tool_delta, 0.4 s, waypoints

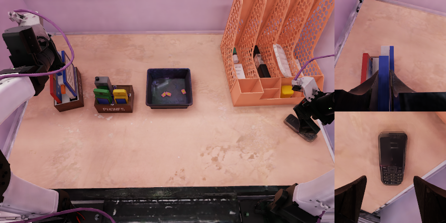R 484 641 308, -17 96 20, 76 0 65, 75. L -372 526 493, -23 44 86, 96 -4 28, 14. Camera 701, 0 88 48, 100 0 0

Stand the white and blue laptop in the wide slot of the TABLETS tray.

R499501500501500500499 L501499490500502501486
